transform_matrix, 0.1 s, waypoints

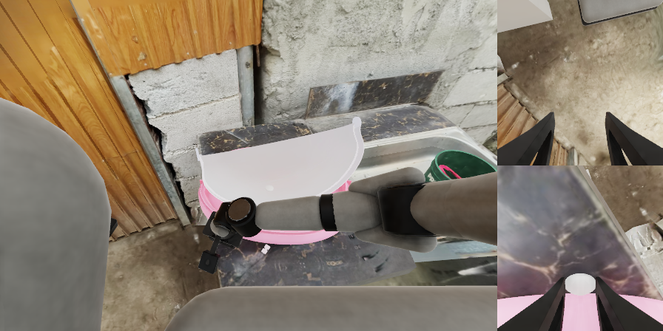R 399 117 13, 18 -8 -98, 38 92 -1, 26. L 300 392 174, -4 -17 -99, -97 22 0, 44. Base. Camera 65 60 663, 69 0 -72, 0 -100 -1
right matrix: -0.906 0.384 0.179 0.399 0.375 0.923 -0.083 0.117 -0.197 -0.008 -0.980 0.013; gripper: 0.026
left matrix: -0.219 -0.975 -0.037 0.300 -0.960 0.223 -0.168 0.392 0.172 -0.001 -0.985 0.174; gripper: 0.044
base: 0.000 0.000 0.000

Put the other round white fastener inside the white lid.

right matrix: -0.902 0.394 0.177 0.397 0.384 0.919 -0.091 0.117 -0.198 -0.014 -0.980 0.013; gripper: 0.023
left matrix: -0.221 -0.975 -0.037 0.299 -0.960 0.224 -0.167 0.392 0.171 -0.002 -0.985 0.174; gripper: 0.045
base: 0.000 0.000 0.001
